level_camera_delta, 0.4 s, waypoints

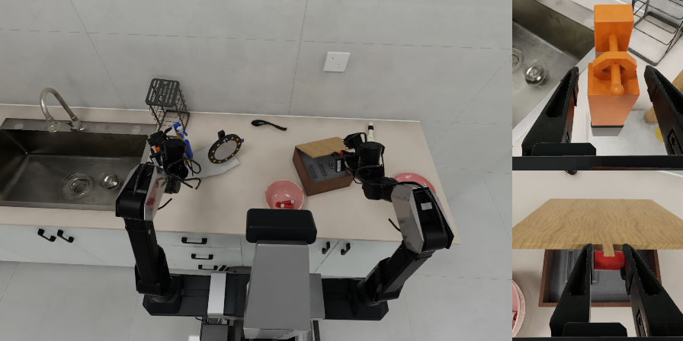R 305 826 587, -23 51 83, 96 0 26, 22. L -331 848 625, -54 33 77, 82 1 57, 50. Camera 1051, 1 85 53, 100 -2 0

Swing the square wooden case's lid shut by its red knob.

R510572463491500498478 L514493481499500500501
